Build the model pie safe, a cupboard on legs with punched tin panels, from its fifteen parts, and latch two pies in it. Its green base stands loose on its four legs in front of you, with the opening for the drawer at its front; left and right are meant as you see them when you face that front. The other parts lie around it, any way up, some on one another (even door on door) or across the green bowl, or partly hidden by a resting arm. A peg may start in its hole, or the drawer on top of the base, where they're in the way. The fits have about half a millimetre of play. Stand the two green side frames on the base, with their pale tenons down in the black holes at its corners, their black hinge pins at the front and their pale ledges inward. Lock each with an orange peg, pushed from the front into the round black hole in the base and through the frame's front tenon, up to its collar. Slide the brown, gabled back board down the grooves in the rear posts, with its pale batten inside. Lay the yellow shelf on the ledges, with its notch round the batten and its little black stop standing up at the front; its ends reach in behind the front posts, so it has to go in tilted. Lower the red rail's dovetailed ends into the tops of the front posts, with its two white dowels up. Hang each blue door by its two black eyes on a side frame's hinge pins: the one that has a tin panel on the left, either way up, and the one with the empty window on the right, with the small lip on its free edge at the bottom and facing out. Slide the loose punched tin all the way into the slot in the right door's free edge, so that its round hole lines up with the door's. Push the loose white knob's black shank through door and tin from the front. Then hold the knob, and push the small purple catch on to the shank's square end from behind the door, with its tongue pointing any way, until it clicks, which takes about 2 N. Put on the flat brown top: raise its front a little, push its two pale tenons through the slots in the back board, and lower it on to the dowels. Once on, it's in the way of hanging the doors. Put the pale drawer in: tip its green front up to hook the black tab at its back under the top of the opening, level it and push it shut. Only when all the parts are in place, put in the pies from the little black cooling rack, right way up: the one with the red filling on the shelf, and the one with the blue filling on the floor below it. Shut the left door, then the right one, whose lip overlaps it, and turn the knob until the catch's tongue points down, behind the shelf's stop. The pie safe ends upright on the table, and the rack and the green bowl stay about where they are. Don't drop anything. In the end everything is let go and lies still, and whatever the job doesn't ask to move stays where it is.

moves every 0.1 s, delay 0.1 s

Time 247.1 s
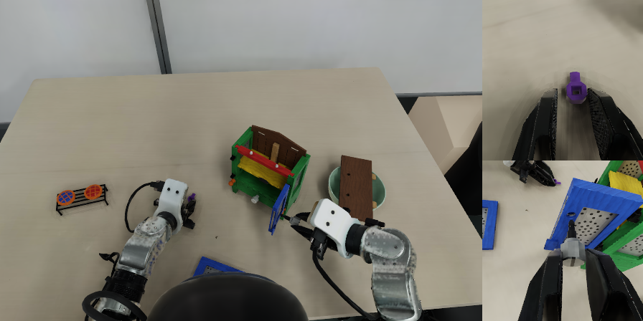C551 R527632323431550552545473585017e565632262 L473664355529549582595499468019e452636273

L500501500500500500487
L500501500500500500487
L500501500500500500487
hold
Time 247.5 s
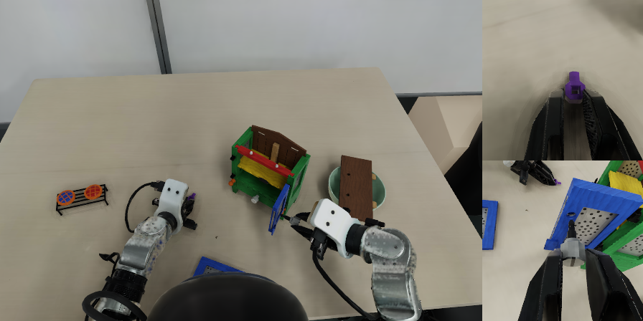C551 R527632323431550552545473585017e565632262 L473664355529549582595499468014e452636273

hold
hold
hold
L500487499499501498490
L499475498499501496490
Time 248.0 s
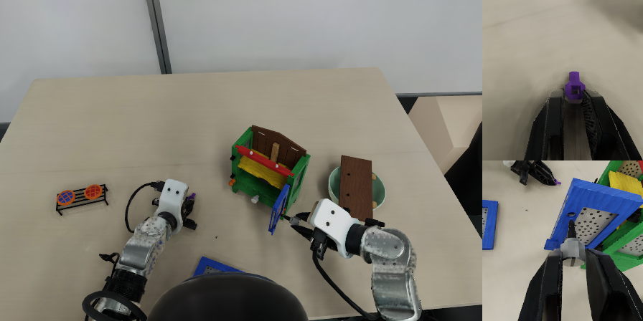C551 R527632323431550552545473585018e565632262 L473664355529550582595499467014e452636273

L496465493497502488490
L493464487495504482490
L490466480494505478490
L488470476493505477490
